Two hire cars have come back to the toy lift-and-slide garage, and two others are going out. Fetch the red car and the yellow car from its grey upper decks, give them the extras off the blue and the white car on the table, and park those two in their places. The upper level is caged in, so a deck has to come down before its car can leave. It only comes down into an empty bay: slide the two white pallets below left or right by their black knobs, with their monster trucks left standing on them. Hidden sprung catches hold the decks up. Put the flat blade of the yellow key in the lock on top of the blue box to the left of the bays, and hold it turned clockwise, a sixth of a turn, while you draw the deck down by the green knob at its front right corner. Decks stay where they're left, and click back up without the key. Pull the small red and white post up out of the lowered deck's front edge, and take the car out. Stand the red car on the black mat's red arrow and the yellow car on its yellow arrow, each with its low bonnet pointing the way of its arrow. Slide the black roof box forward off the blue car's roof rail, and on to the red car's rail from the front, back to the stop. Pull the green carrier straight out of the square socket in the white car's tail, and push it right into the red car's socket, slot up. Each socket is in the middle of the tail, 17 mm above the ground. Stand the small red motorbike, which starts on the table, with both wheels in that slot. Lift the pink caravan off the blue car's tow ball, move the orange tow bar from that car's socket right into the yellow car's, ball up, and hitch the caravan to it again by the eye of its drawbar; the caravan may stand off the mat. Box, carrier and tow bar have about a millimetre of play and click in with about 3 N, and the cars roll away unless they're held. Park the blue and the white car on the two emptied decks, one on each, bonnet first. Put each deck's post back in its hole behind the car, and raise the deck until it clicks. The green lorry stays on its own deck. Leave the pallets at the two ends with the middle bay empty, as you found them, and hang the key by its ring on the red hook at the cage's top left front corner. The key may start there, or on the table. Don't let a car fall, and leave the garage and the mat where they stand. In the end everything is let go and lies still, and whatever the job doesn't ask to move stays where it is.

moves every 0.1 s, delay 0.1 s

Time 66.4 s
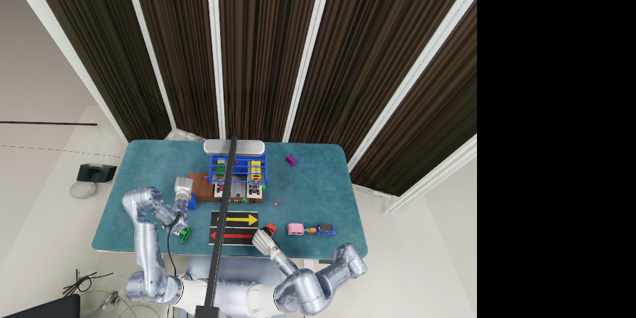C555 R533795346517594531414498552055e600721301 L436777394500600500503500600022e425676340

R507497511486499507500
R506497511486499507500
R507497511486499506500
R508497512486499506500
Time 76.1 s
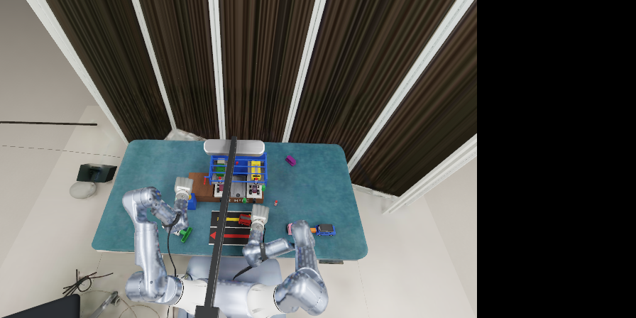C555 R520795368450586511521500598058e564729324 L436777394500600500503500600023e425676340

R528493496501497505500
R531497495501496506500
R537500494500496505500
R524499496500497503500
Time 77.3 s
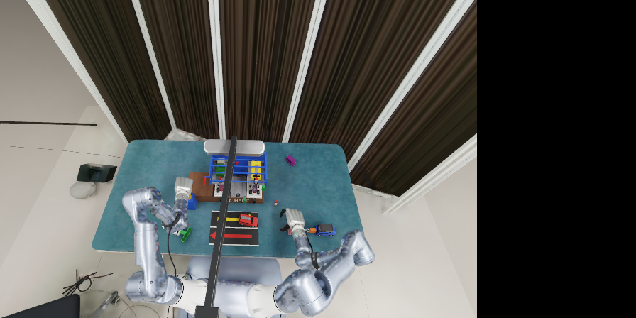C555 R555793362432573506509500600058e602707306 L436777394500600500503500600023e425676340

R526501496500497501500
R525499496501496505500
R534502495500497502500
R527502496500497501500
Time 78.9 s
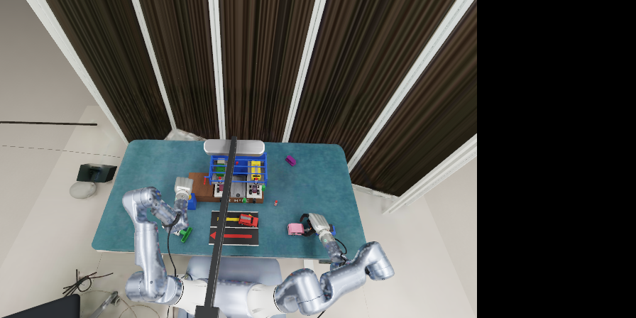C555 R579797358424565501501500600058e609701295 L436777394500600500503500600023e425676340

R497500499
R497500499
R497500499
R497500499
R497500499
R497500500
R498500500
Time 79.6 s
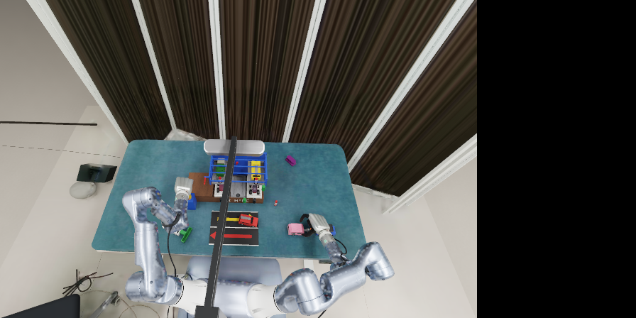C555 R579797358424565501501500600058e609702295 L436777394500600500503500600023e425676340

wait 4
R495505500
R491510500
R491511501
R493509501
R496505501
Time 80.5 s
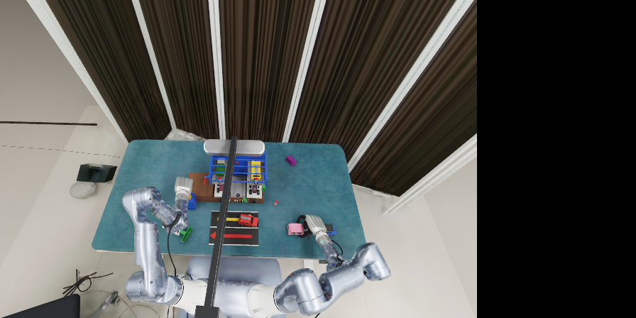C555 R576801357424564500501500600058e609705295 L436777394500600500503500600023e425676340

R498503501
R500501502501501500468
R500500501501501500468
R501500501500500500489
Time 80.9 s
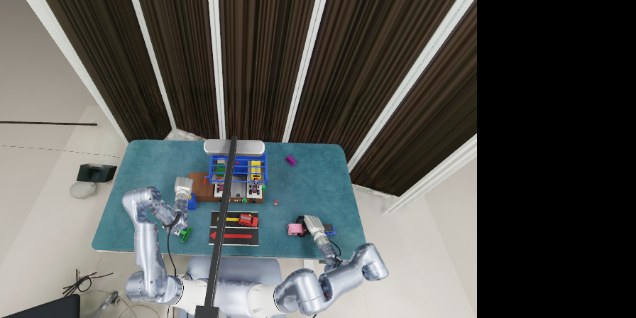C555 R575802358423564501501500600045e608707295 L436777394500600500503500600023e425676340

R501500501500500500492
R501500501500500500492
R501500501500500500492
R501497501
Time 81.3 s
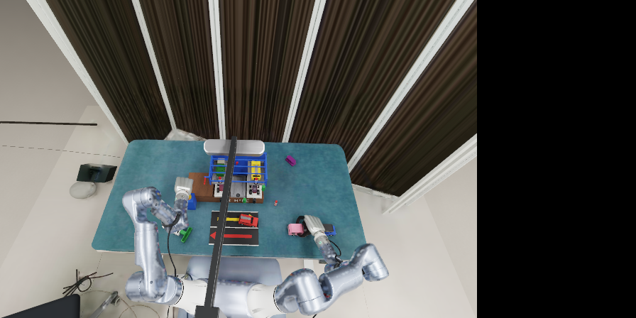C555 R575802358423564501502500600043e608707295 L436777394500600500503500600023e425676340

R500494500
R500485500
R501477501
R501483502
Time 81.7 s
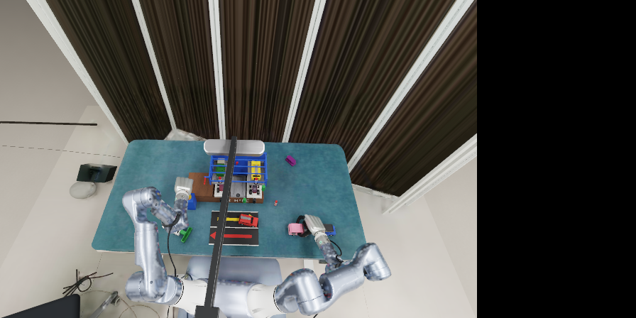C555 R575798357423564501502500600043e609704295 L436777394500600500503500600023e425676340

R501493502
R501499502
R501499502
R501499502
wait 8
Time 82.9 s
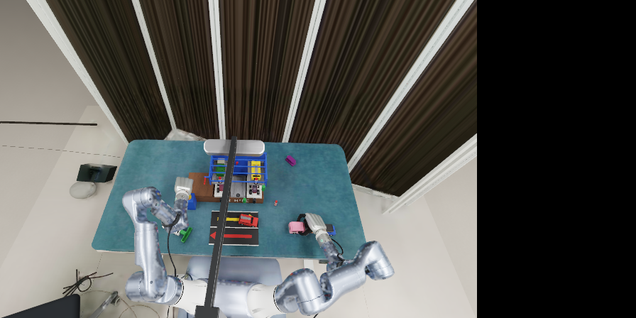C555 R575795358423564501501500600043e609701295 L436777394500600500503500600023e425676340

hold
R486496500
R471492501500499499490
R460488502
R475492501
R475493500500499503490
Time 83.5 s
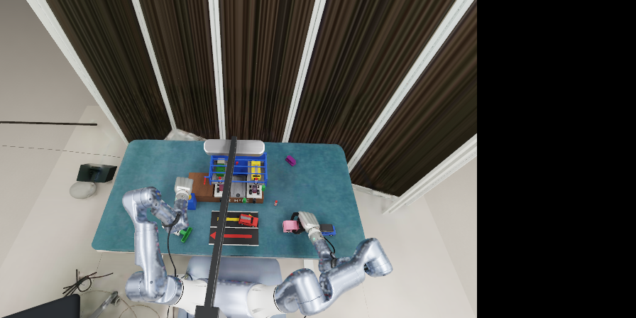C555 R566793359424566500500500600043e608700298 L436777394500600500503500600023e425676340

R469492500
R459489501
R473493500
R474494500500499502490
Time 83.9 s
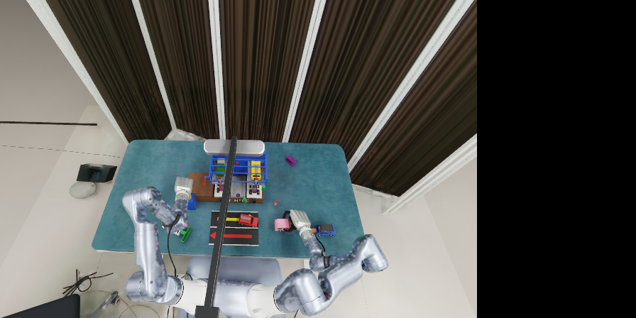C555 R555790360424565500499500600043e607701301 L436777394500600500503500600023e425676340

R470493501
R458490501500498502490
R473493500
R474494500500498502490
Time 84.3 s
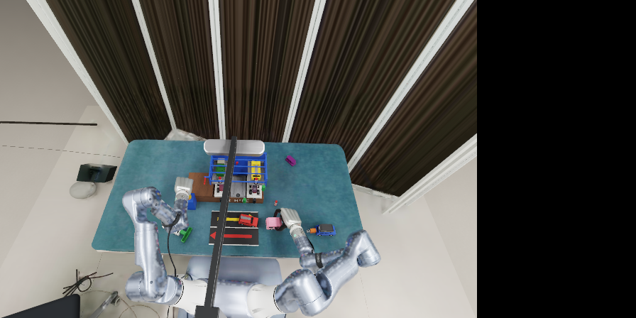C555 R544787361424565499498500600043e603704306 L436777394500600500503500600023e425676340

R470495501
R458492500500497502490
R473495499
R474496500500498501490 L513501498501498496539
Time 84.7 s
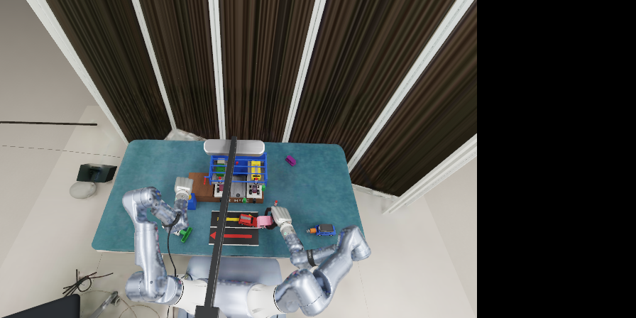C555 R533785361424565497495499600043e599708312 L436777394500600500503500600023e425676340

R470497501500498500490 L526501496501496491539
R458493500500496502490 L534501494501496489519
R474496499 L520500496501497494505
R474497500 L514503492501497494500
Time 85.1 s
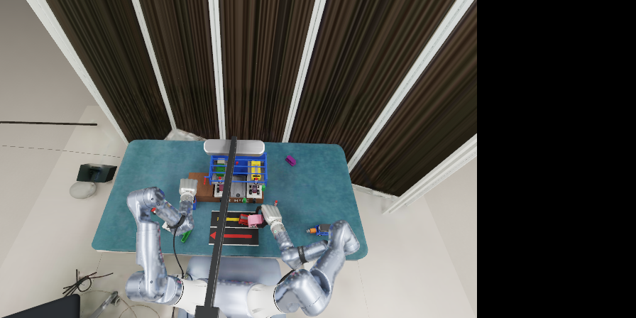C555 R521784363424565494492499600043e592711318 L445777393511599502498499600057e427679341

R469498501500498500490 L515504489502495491500
R459495501500496502490 L518506486501495490500
R476497501 L510504491501497494500
R477500501500498501490 L506505488501497494500
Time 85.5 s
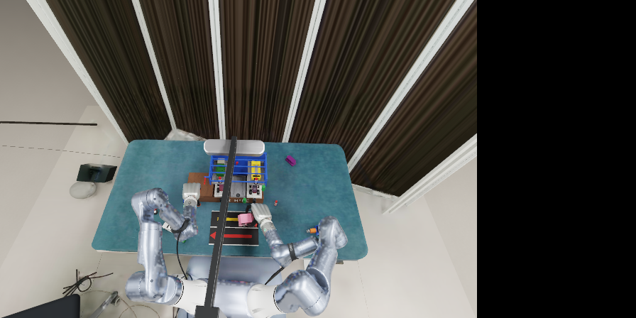C555 R510782363424564492489499599043e584715323 L451779389522597505491497600057e428683342

R470503502500497499490 L507507484502496491500
R460502501500496500490 L509510480501496490500
R476501500 L505506488501497494500
R478505501500498501490 L505507487501498493500
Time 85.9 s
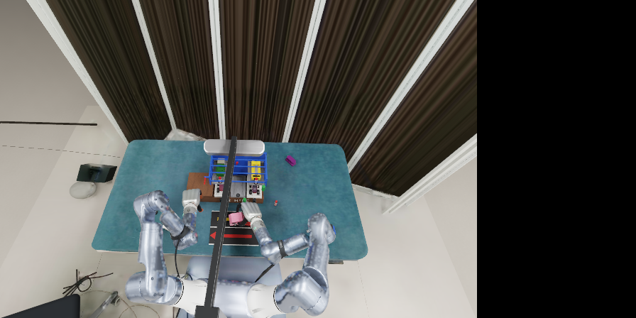C555 R499783365425565489485499599043e576717327 L453782383533594508486497599057e427690343

R472510503500498500490 L506510481501497490500
R462511502500496501490 L506515475500497490500
R464515502500496501490 L505515476501497489500
R468519503 L505515475501497488500
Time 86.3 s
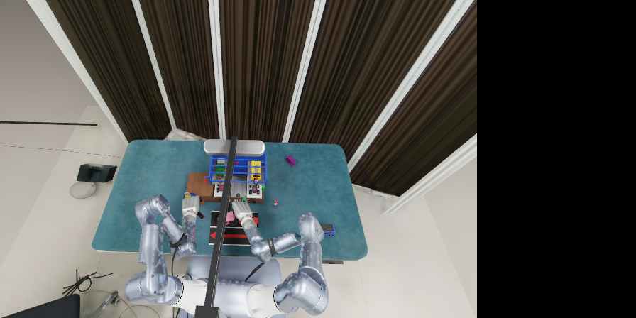C555 R488787367425565487482499598043e567721328 L456786375546588511481498598057e426700343

R472519502499498500490 L504514476501497490500
R482512499 L502509485500499495500
R486510500 L500503495
R486511501500499500490
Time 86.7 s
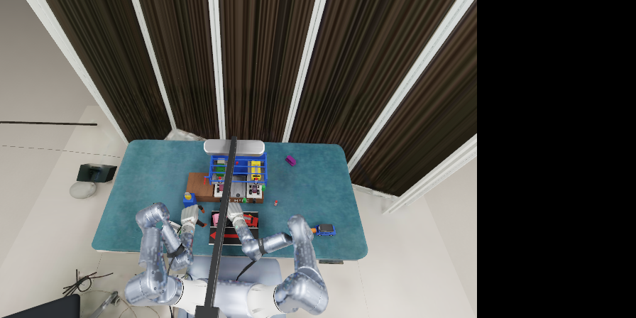C555 R479793368425565485480499598043e559725328 L457790368555582513478500598057e423710341

R486512499
R488509499500498500490
R492506499e490498502
R495505499e492498502
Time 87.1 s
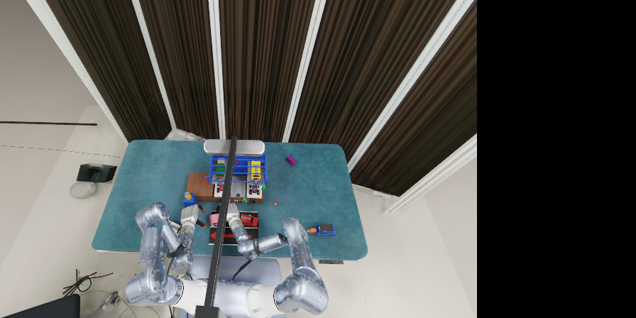C555 R474797369426565484478499598043e555727328 L457790368555582513478500598057e423710341

R498508499
R498508499
R496508497
R496508498
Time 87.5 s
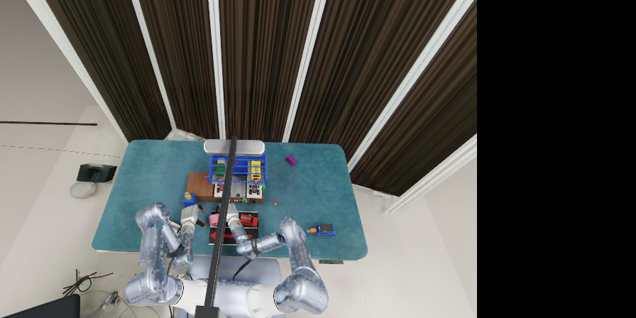C555 R474799370426565484478499598043e552727328 L457790368555582513478500598057e423710341

R497507498
R498503497e495497502
R498501497e496496502
hold
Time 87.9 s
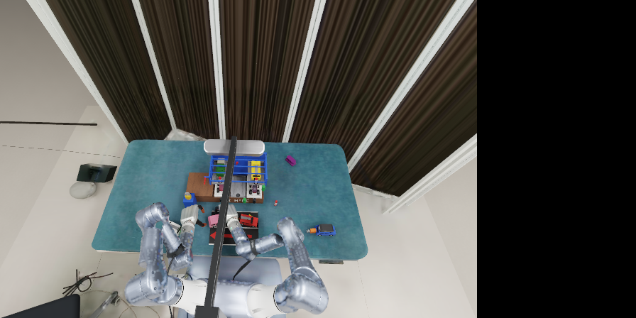C555 R472801369425565484478499598043e551727328 L457790368555582513478500598057e423710341

hold
hold
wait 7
R500501499500500500523
R500501500500500500523
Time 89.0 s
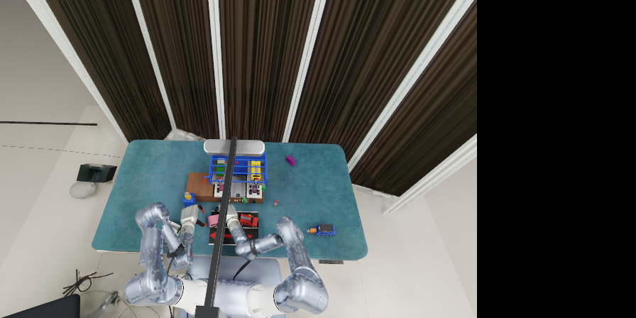C555 R473801369426565484478499597044e550727328 L457790368555582513478500598057e423710341

R500501499500500501511
hold
hold
R499498501
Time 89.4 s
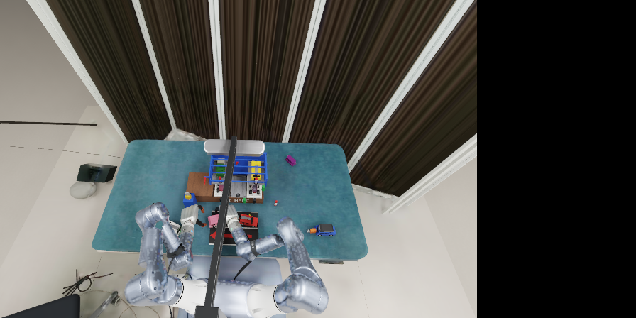C555 R473802369426565483477499597054e551727328 L457790368555582513478500598057e424710341

R499498501
L513504499
L526508498
R507488503500500500507 L528514499
R515478504500500500507 L521518501
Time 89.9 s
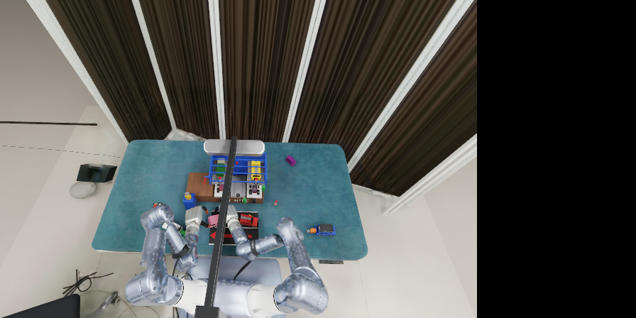C555 R473801369426565483477499597055e552727328 L463792367555582513478500598057e427714340

R526478504500501500505 L511512501
R533483501 L505503500
R532487499
R532489499501501499500e524484502
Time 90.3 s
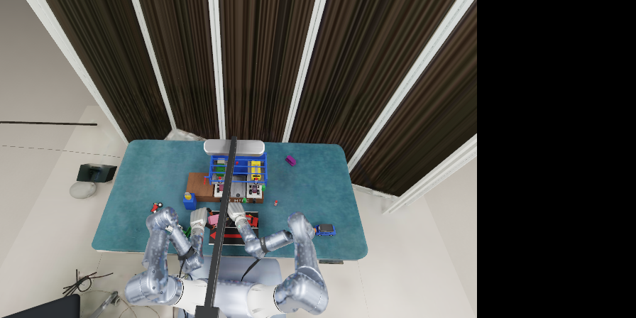C555 R483793369425564483477500597058e561721330 L467796367556582512478500598057e431717340

R534490497e526484500
R538491497
R526494499
R526495498500501499500
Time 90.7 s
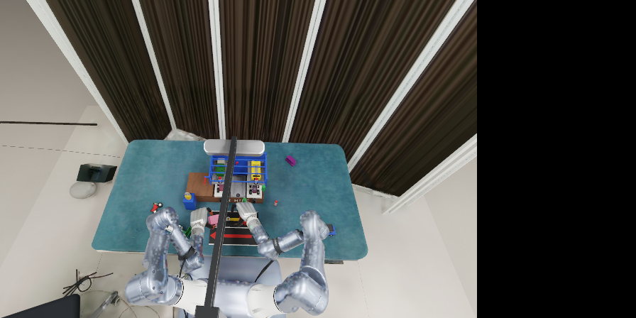C555 R496790367426565484478499598058e572715329 L467796367556582512478500598058e431717340

R530493495
R538493496500502499500
R525495498
R525496498
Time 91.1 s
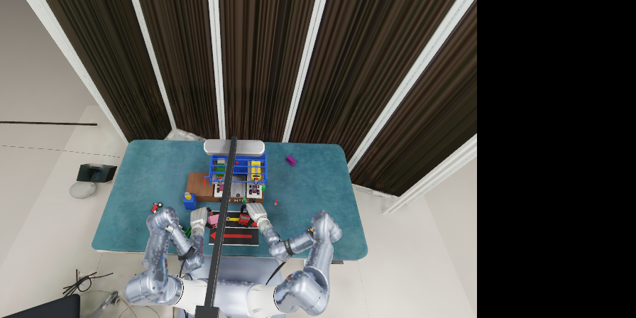C555 R507787365426566485480500598058e581710326 L467796367555582513478500598058e431717340

R531494496500500499500
R539495496
R525496497
R526497497500501499500
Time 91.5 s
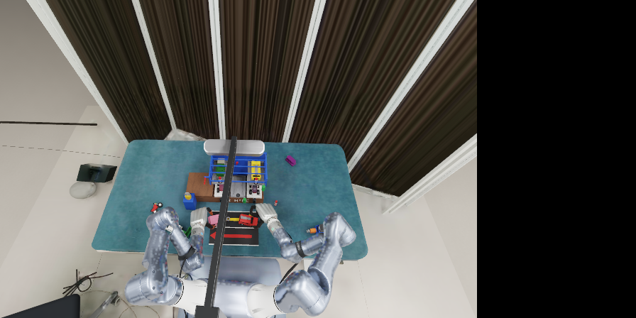C555 R519785363426566485480500598059e590705322 L467796367555582513478500598058e431717340

R531496496
R539496497501502499500
R527498497
R526498496
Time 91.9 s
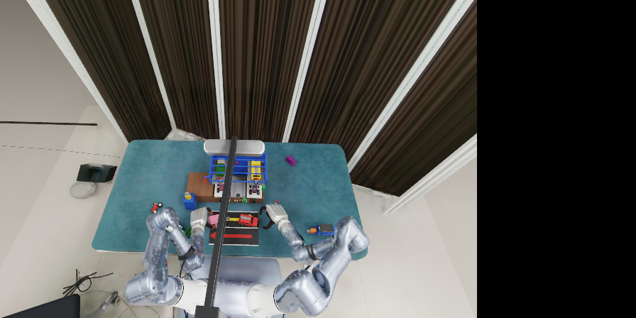C555 R530784362426566487482499598059e597700316 L467796367555582513478500598058e431717340

R531497496500501499500
R540498497
R527499498
R528499498
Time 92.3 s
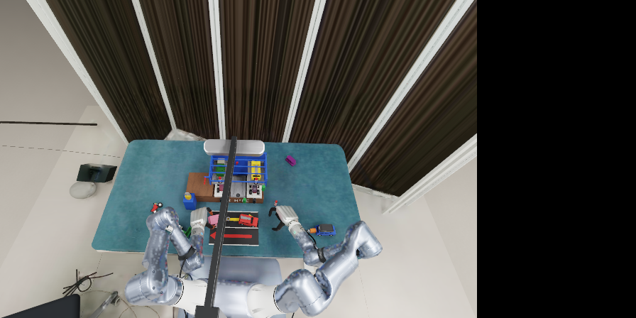C555 R542783360426566488483499599059e602694309 L467796367555582513478500598058e431717340

R533498497501501500500
R542499498501502498500
R529500498
R528500499501501498500
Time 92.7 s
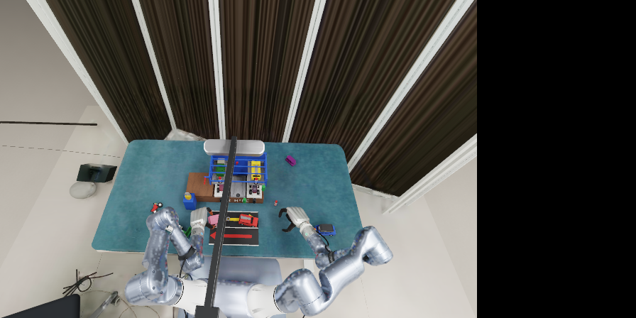C555 R553782358426566489485499599059e606690303 L467796367555582513478500598058e431717340

R532500497
R541501497501502498500
R529500499501501498500
R528500499501501498500
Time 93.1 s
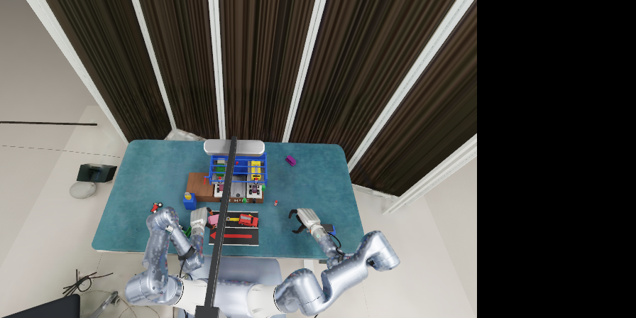C555 R565782357425566491486498599059e608688299 L467796367555582513478500598058e431717340

R532500499502501499500
R541502498502502498500
R528501499
R528502500501501498500
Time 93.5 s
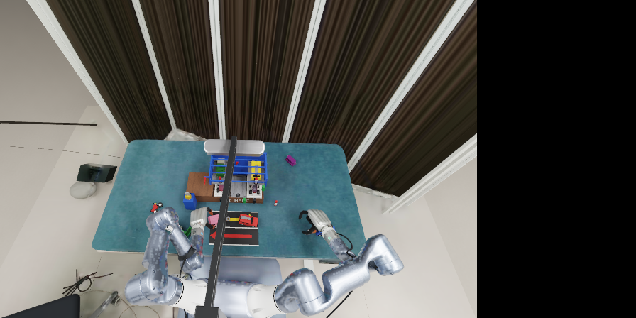C555 R577782356425566493488497599059e609687296 L467796367555582513478500598058e431717340

R532503500500502499500
R539506499500503497500
R525504499
R524506500
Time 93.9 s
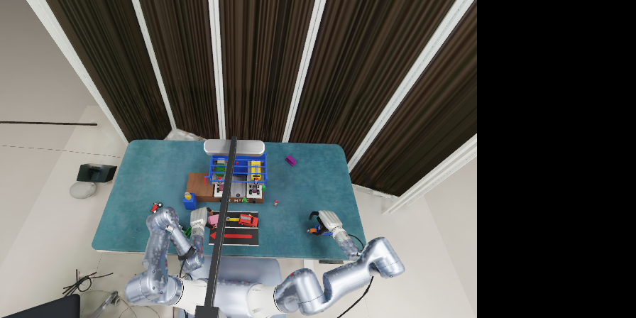C555 R590783355426568496491497600059e610689294 L467796367555582513478500598058e431717340

R529509501500502499500
R537512501500503498500
R523508501
R522512502500501498500
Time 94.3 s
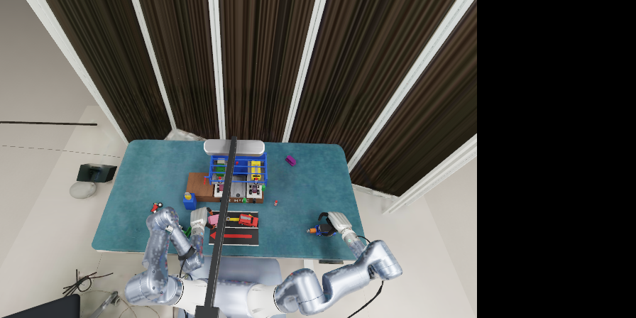C555 R601786355427568498494497600059e610694294 L467796367555582513478500598058e431717340

R525515504499503498500
R528517503499503497500
R522514503499502498500 Le505499501
R515514502500502499500 Le505499501
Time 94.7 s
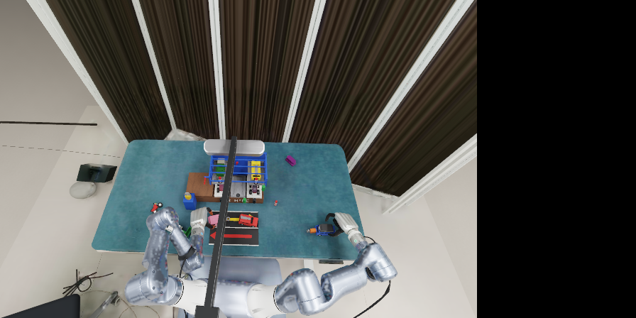C555 R611792356428569500498498600059e610700293 L467796367556582513478500597058e431717340

R510513502
R507512501499501499500
R505510501
R504508501
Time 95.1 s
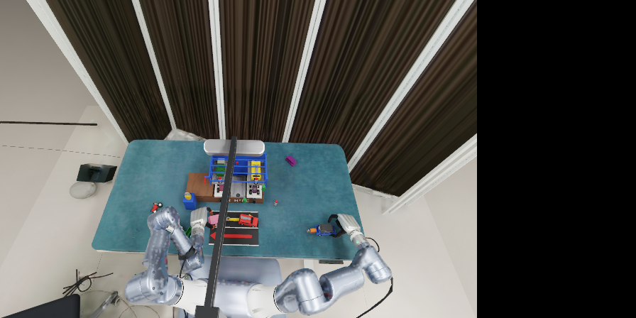C555 R615796357429570501500499600059e609707293 L467796367556582513478500598058e432717340

R504507501
R504507500500501499500
R504507500
R504507501
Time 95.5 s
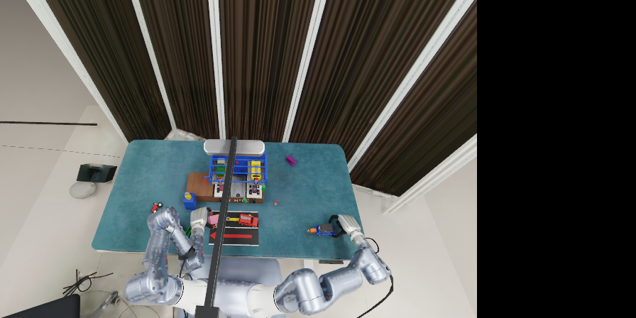C555 R617799357429571501500499600059e608710293 L467796367555582513478500598058e432717340

R503504501
R500502500
hold
hold
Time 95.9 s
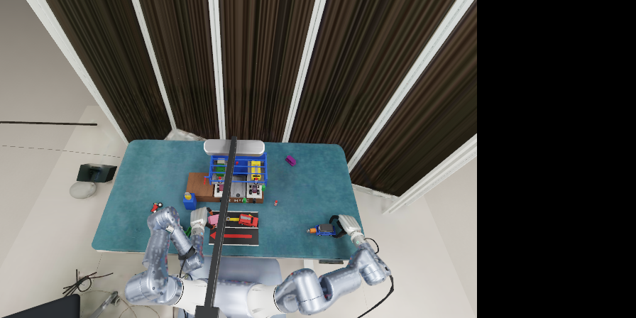C555 R618800357429571501501499600059e607712293 L467796367555582513478500598058e432717340

hold
L503507502
L506513503
L506512502
L505509502
L503506501
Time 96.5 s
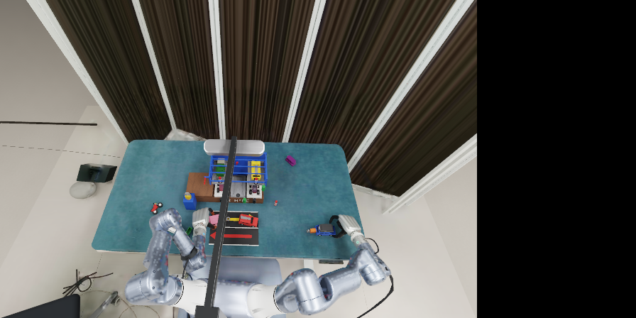C555 R617801357429571501501499600059e607712293 L469800368556582513478500597058e433719339

L502504500
L501502500500500499468
L500501500500500499468
L499500500500500500488
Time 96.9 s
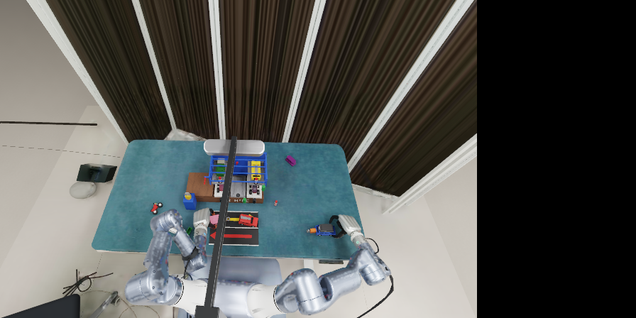C555 R617801357429571501501499600059e607712293 L470801369556582513478500598045e434720339

L499500500500500500491
L500500500500500500491
L499500500500500500491
L499497500
L499495500
L500485501
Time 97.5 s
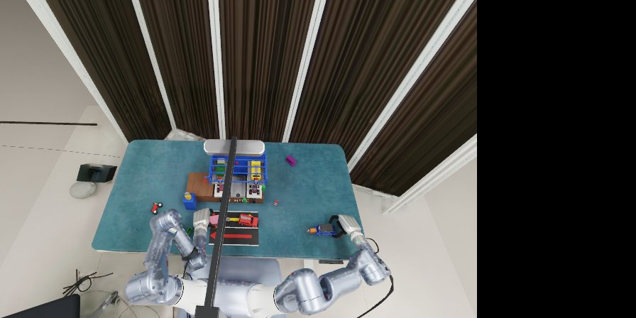C555 R617801357429571501501499600059e607712293 L469801368556582512478500598043e434719339

L501477501
L501483502
L500494502
hold
